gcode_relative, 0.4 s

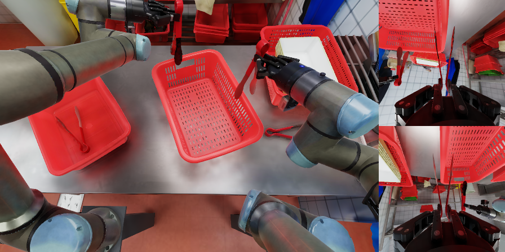R 494 -204 332, 87 35 -35, -35 93 7, 21. L 693 65 335, 29 -89 -35, 94 34 -8, 19. Camera 72 3 749, 42 2 -91, 1 -100 -1

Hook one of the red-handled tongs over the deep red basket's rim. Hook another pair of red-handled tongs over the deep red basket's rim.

T1 G91 G1 X6.4 Y8.5 Z-82.2 A-1.1 B2.6 C0.0 S21.2
T2 G91 G1 X-2.7 Y-10.5 Z-82.4 A2.8 B0.7 C-0.2 S19.5
